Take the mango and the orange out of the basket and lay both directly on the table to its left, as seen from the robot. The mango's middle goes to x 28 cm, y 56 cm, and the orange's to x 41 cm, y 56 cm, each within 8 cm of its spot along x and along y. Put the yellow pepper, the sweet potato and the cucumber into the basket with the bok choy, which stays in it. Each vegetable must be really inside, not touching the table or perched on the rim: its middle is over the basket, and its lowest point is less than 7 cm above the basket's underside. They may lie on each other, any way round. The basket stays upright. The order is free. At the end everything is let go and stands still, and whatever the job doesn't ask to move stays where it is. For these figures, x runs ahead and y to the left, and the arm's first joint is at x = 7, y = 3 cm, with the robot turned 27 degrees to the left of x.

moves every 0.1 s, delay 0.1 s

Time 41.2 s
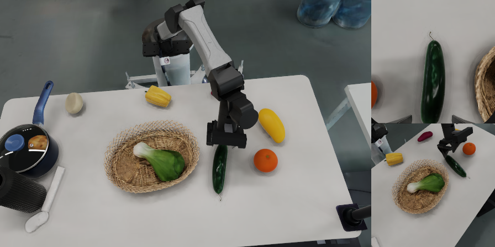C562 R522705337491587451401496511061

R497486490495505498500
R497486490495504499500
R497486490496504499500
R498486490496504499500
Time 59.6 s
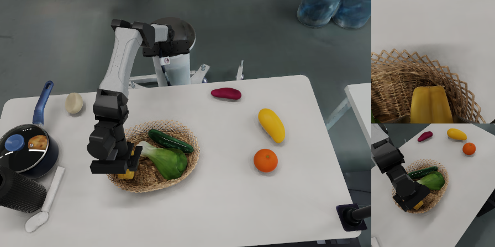C562 R443709324498591458400500503069

R506450524498497501500
R512430534496494501500
R531434543496484501500
R548449546497475501500
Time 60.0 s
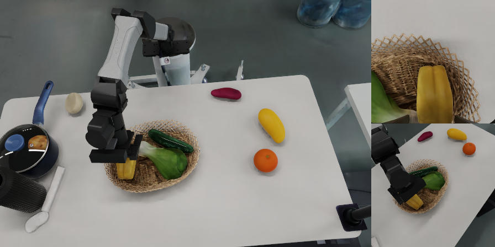C562 R445699333499592461400500502069

R564477551501467501500
R576496551505461501500
R578503551505459501500
R574500551504460501500
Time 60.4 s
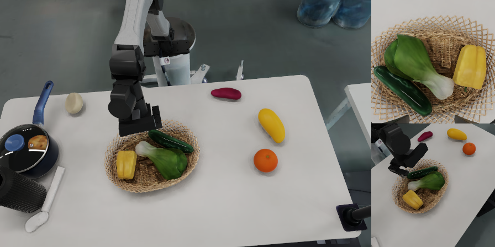C562 R463691348509593465403500474069

R571496552502461502500
R570494551501461502500
R570496552501461502500
R569499552501461502500
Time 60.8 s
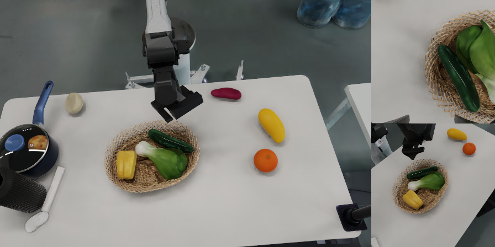C562 R486692365519595477421500439069

R567500553501462503500
R566500554501463503500
R563500553501464503505
R559500550500466504505
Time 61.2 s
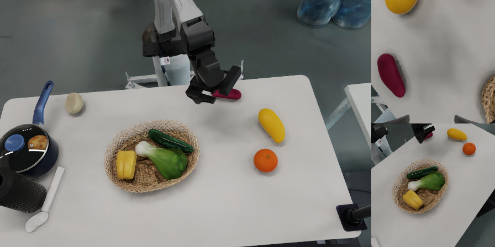C562 R510693381522597489452501412070

R548505542500472504500
R539511533499477504500
R523518519499485503500
R511524508500492503500
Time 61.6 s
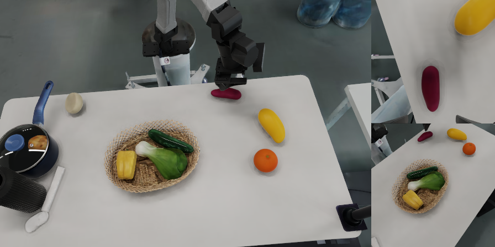C562 R528694394524597496479501402074

R501522505501496504500
R498516504501497504500
R498510504500497503500
R499508503500497502500
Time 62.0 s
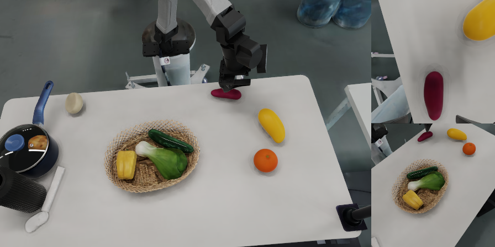C562 R530698395523597497482501402074

R499508504500497502500
R499508504500497502500
R499506504500497502500
R500503502
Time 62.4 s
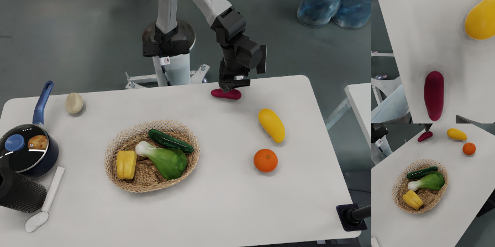C562 R529699396522598497483501402074

hold
hold
hold
R502513500
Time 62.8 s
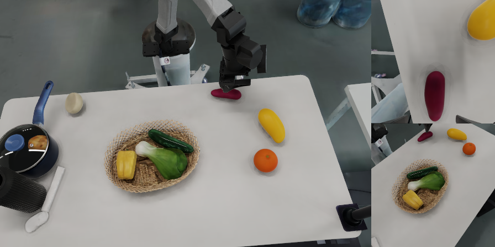C562 R529700396521598497484500401074

R504525500500502501500
R504535502501502502500
R504539503502503502500
R504531502502504501500
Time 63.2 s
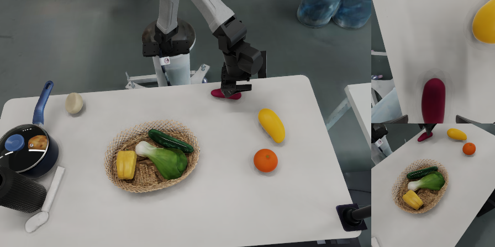C562 R531708395521598496486499401074

R503523503502504501500
R501510500501503500500
R500503497
R500499497
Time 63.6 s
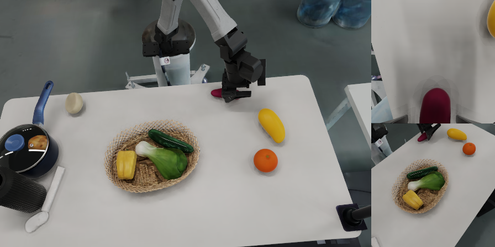C562 R532716395520598497485500401074

R500499497
R501498497
R501498497
R501498497
R502498498
R502498498500502499460
R502498498500502499460
R502498497500501500462
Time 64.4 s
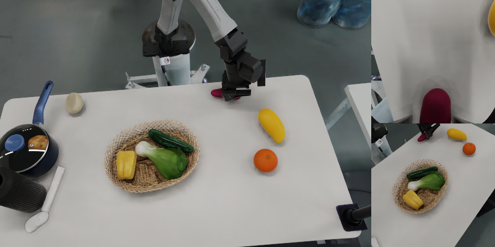C562 R532716396520598497484500401050

R501498497499501500482
R501498497499501500485
R501498498499500499485
R501498498499500499485
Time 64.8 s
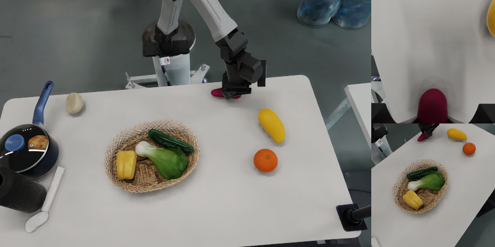C562 R532716395520598497483500401037

R501498498
R501498498
R501498498
R501498499
R500498499
R500498499
R500498499
hold
R501498500
R501498500
R501498500
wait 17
R497488497
R494477494
R488459485500503500490
R483447476499505499490
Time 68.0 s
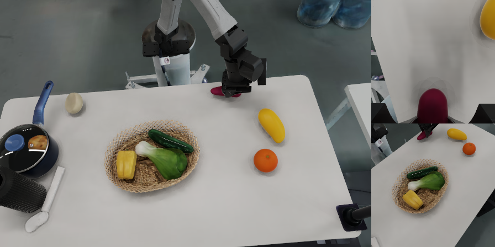C562 R531711395519598497482501402037

R472451463498515497490
R464459455497524496490
R455476453499533496490
R453487455500538496490
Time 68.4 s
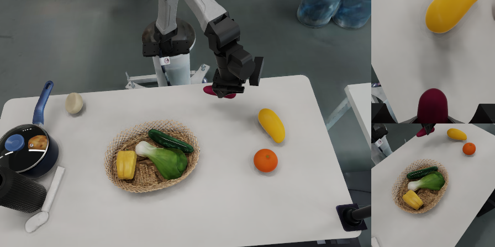C562 R522694381522597489464497407037

R453494456501541496490
R454497456501543496490
R454501453501544497490
R453507453503545497490
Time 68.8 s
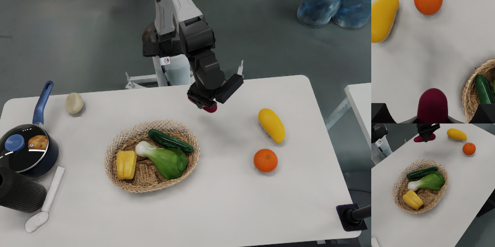C562 R506686365521594474429497430037

R453510453503546498490
R452511453502546498490
R456520456502543498490
R460530460503539498490
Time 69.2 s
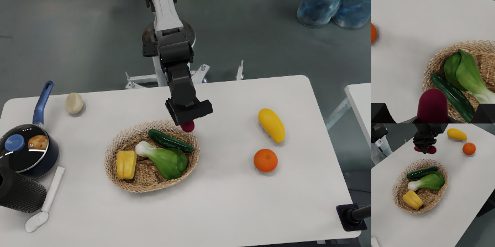C562 R491682348510592462405498469037

R473546470505528499490
R484557479506519500490
R493554490507510500490
R496551499508506500490
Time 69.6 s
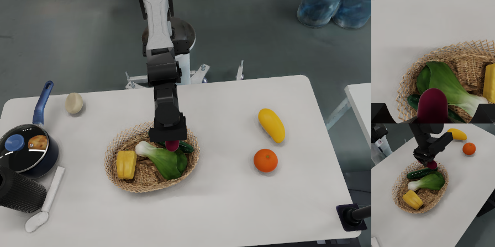C562 R483688336501590456400499495037

R496545507510504500490
R495541509510503501490
R495538510510503501490
R495536510510503501490
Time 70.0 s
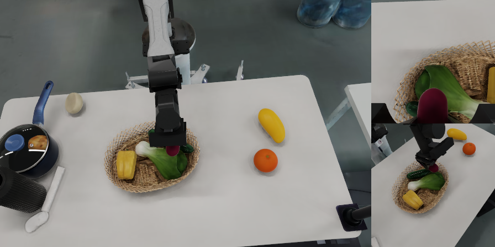C562 R483691334501590455400499497037

R495535510510503501490
R495535509510502501490
R496531508509502501490
R497520506506501500490
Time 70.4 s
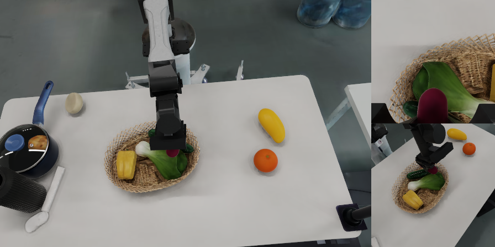C562 R482697335500592460400499499037

R499506503
R500498501
R501496500
R501497500
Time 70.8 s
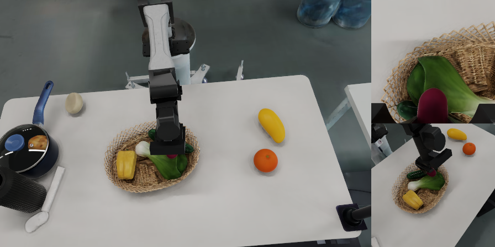C562 R481701337499593464400499500037

R501496500
R501496499
R501496499
R501496499
R501496498
R501496498
R500496498
R500496498
R500496498
R500496498
R500497498
R500497498
R500497498
R500497498498500500517
R500497499499500500517
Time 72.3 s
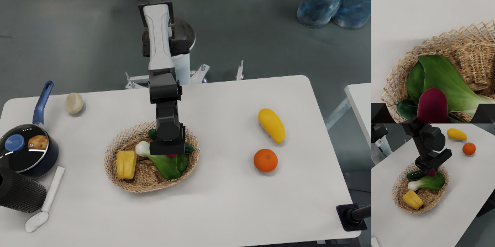C562 R481701337499593465400499500038

R500497499499500500514
R500497499
R500497499
R500498499
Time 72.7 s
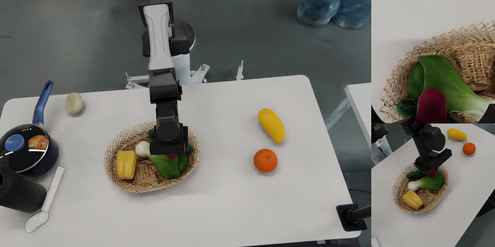C562 R481701337499593464400499500052

R500498499
R500498499
R500487504
R500477509
R500459518
R500443522
R500438526496500500511
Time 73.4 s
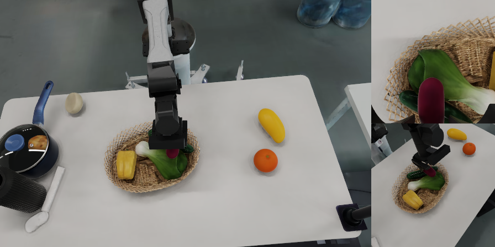C562 R481695341499594467400498500052

R501440528496500500511
R501453529498500500513
R501464526499500500506
R501478520501500500508
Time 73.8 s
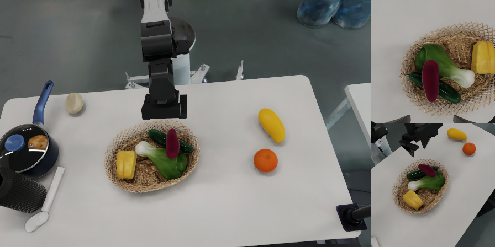C562 R480675350499593463400499500069

R502485515
R503493508
R503497505
R502499504
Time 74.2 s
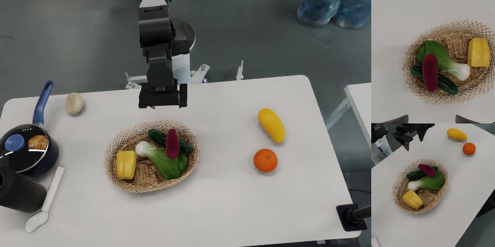C562 R479670354499593463400499500073

R502500504
R503500504
R503500504
R502500503
R502500502
hold
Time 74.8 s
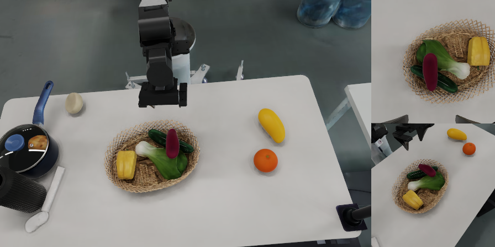C562 R479669355499593463400499500073

hold
hold
hold
hold
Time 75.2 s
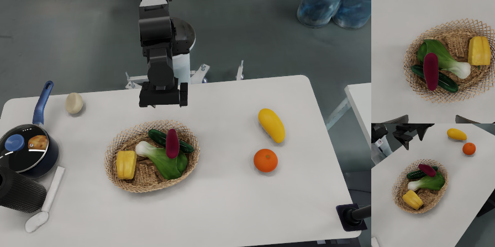C562 R480669355499593464400499500073

hold
hold
hold
hold
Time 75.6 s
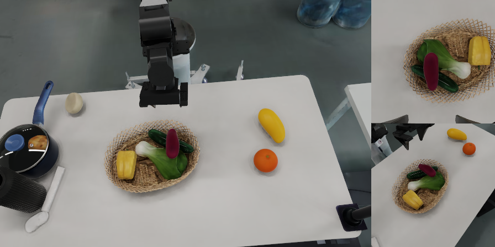C562 R480669355499593464400499500073

hold
hold
hold
hold
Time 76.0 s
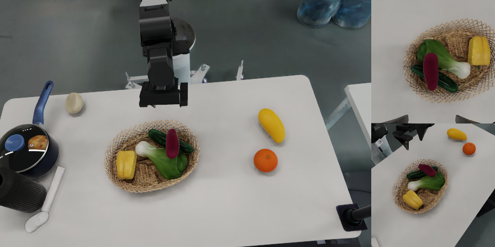C562 R480669355499593464400499500073

hold
hold
hold
hold
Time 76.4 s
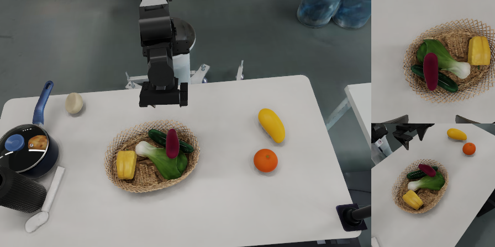C562 R480669355499593464400499500073

done
